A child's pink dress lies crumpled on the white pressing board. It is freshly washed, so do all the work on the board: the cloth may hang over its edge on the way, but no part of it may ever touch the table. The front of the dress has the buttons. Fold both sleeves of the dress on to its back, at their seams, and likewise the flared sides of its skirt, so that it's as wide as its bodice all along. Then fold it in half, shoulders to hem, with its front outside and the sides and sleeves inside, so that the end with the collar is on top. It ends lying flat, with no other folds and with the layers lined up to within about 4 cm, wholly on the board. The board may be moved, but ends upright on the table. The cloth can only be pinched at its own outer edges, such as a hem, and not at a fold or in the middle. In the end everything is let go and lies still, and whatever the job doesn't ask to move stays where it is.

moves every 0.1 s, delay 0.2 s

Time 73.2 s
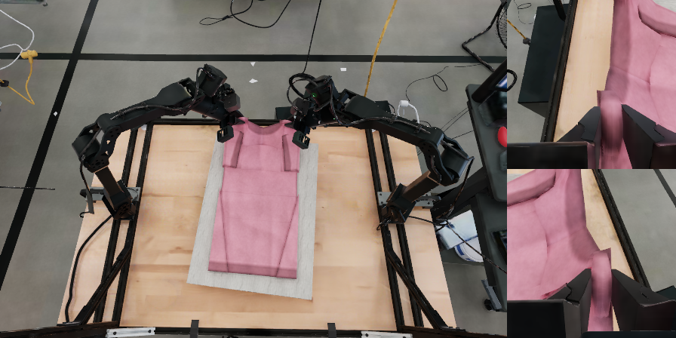C566 R524705376437571531526481595012 L490708379569571515506515401012

R496465459513498500490 L495465460512503497490
R496468456513498500490 L495468456512503497490
R496472453512499499490 L495471453512502498490
R495474451510500499490 L495473452511501498490
R495477450509500499490 L495477450510501498490
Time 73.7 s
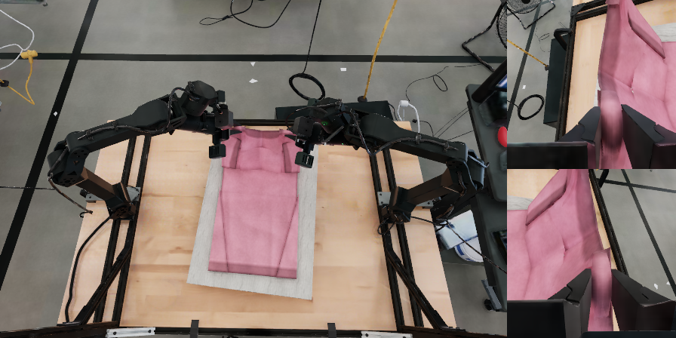C566 R522689357435563543522462590012 L489692361573564524501534406012

R495480448509500499490 L494479450509501498490
R495487447509500499490 L494487448508501499490
R495493446508500500490 L494492446508501499490
R494505446505499500490 L494504447505501499490
R495513447502498500490 L494513448502502499490
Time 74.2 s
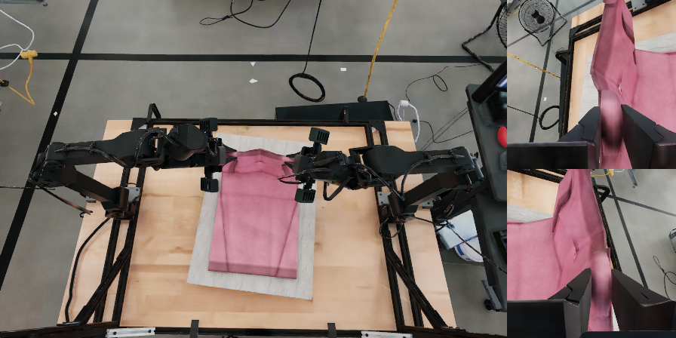C566 R520680330436556552521448583012 L486683335575558533499550413012

R495522449500497499490 L494521451500502500490
R495525451 L495524450
R495529453501497500490 L496527453501502500490
R495530454502497499490 L495529455502503500490
R496532457502497499490 L495531458502503500490
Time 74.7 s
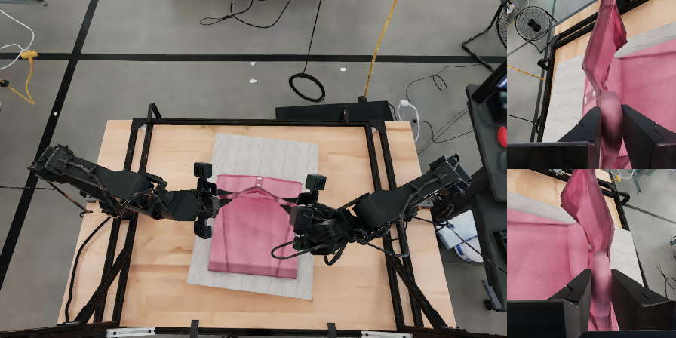C566 R517689305434555551518445582012 L484692309576556532497553415012

R496533460502497499490 L496533460502503501490
R496533463503497498490 L497533463503503501490
R496532463504497498490 L497532464504503501490
R496530465505496497490 L496530466505503502490
R497529467506496496490 L496528468506504502490
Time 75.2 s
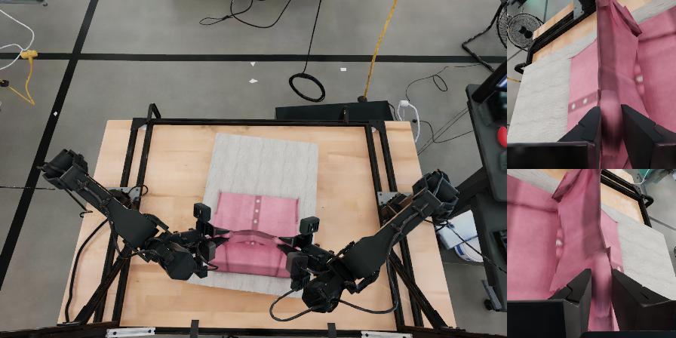C566 R515705284433554550511440580012 L481708289577556531491557419012

R497526470505496496490 L498526470506504502490
R497525473505497496490 L498524472506503502490
R497524475505497496490 L498523475506503503490
R498522476505497497490 L498522477505503502490
R499513486503498498490 L499512486503502501490
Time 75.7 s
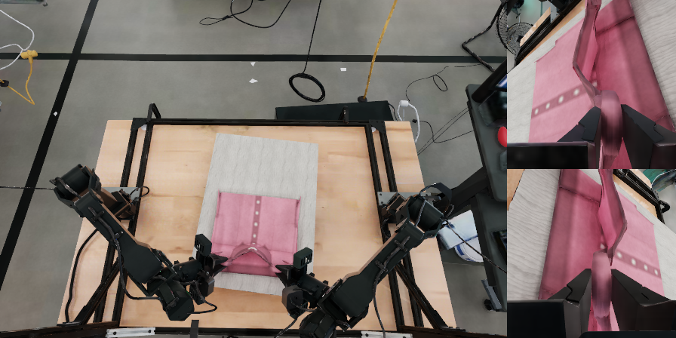C566 R514719268433554551502433574012 L480721274577556532483565426012

R500504495 L500503495
hold
hold
hold
hold
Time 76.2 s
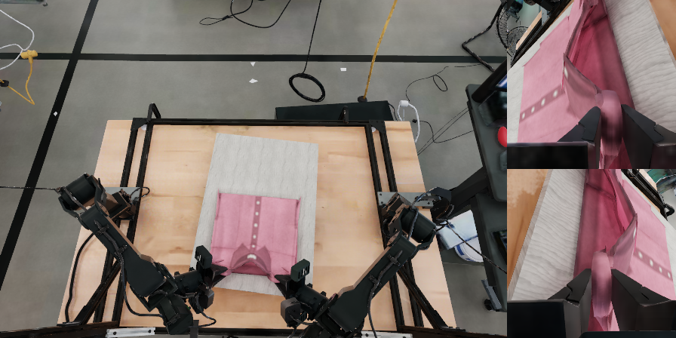C566 R514724264433554551499430572012 L479726269577556532481568429012

R500499499500500500520 L499499500500500500519
R501499499500500500520 L498498499500500500519
R505497497500500500516 L495495498499500500516
R508494495 L491494497
R516487487 L481487492
R523481480 L472481488
R534474486493501499500 L463473494494497502500
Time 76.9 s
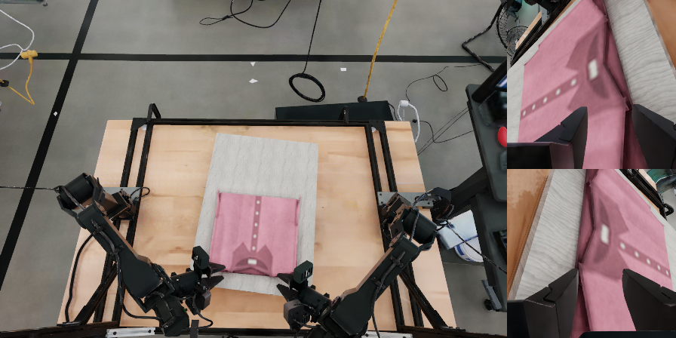C566 R517721261433554551499431572030 L476723268577556532481567428030

R541471496486501497500 L458471503488495505500
R542472505482502497500 L458470514483494506500
R541473510482502497500 L460472520482494506500
R538477517484502497500 L465475529484494505500
R535478522485502497500 L469478533485494505500
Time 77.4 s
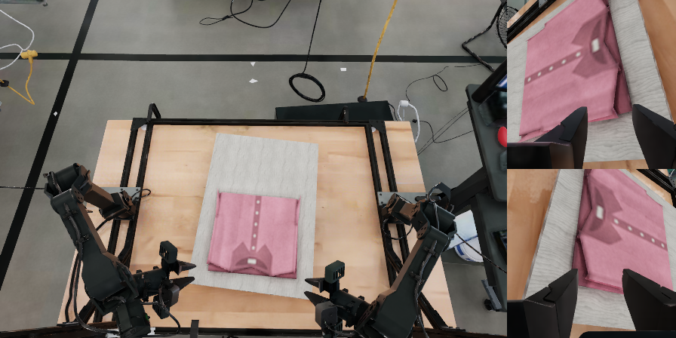C566 R536707259436566540499447585030 L456709270570567525483550415030

R531482527486501497500 L474481537487495505500
R529483530487501498500 L476483538488496505500
R517491519493501499500 L486490523493498502500
R506497506 L495498508
hold
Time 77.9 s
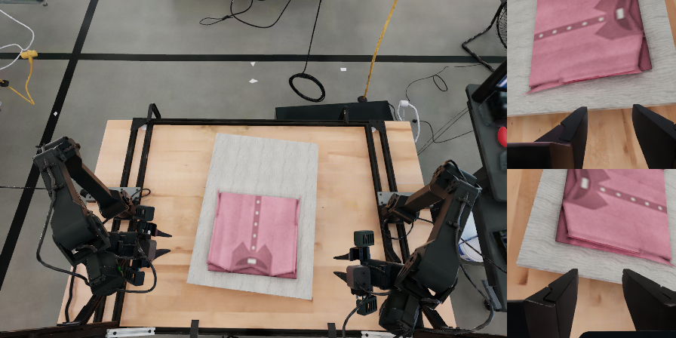C566 R550698271440575526500467594030 L444700284564576516487531406030

hold
hold
hold
hold
hold
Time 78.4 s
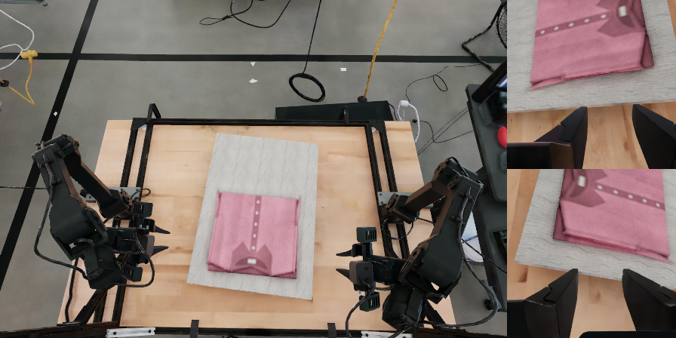C566 R551697272440576526500467595030 L443700285563576515487530405030

hold
hold
hold
hold
hold
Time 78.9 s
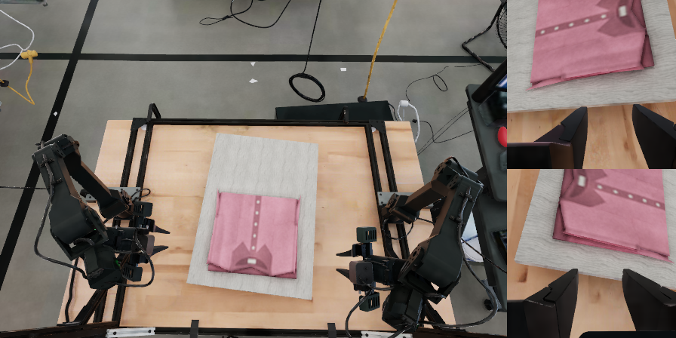C566 R551698272440576526500467595030 L443700285563576515487530405030

hold
hold
hold
hold
hold
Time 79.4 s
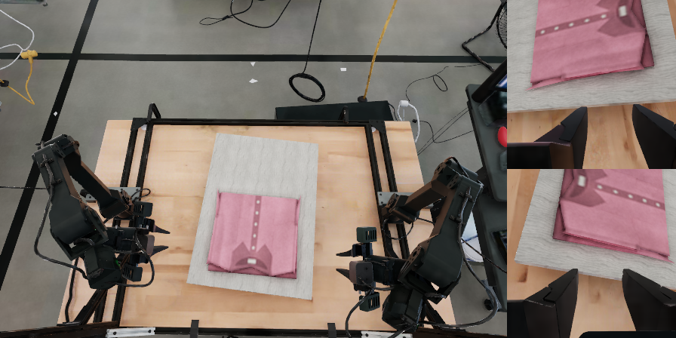C566 R551698272440576526500467595030 L443700285563576515487530405030

done
